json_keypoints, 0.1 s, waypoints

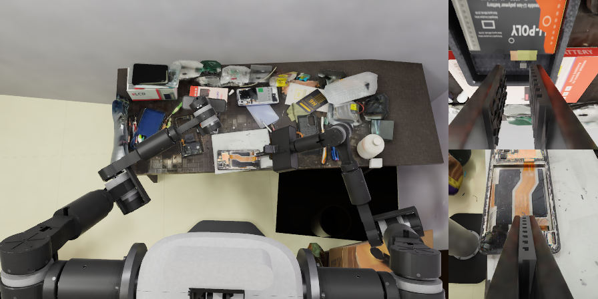R 415 -120 59, -2 71 -71, 100 4 1, 0. L 605 76 54, 40 -3 -92, 8 100 0, 16. Camera 60 -14 1280, 29 2 -96, 3 -100 -1
{"right": {"points": [417.0, -204.5, 143.3, 404.6, -119.9, 58.4, 424.5, -119.2, 58.6]}, "left": {"points": [557.8, 79.9, 164.6, 606.7, 93.9, 54.5, 603.9, 58.4, 54.4]}}

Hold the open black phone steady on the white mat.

{"right": {"points": [417.0, -203.7, 139.8, 403.7, -119.8, 54.4, 423.7, -119.0, 54.5]}, "left": {"points": [558.9, 80.1, 162.0, 608.7, 94.1, 52.3, 605.8, 58.5, 52.2]}}
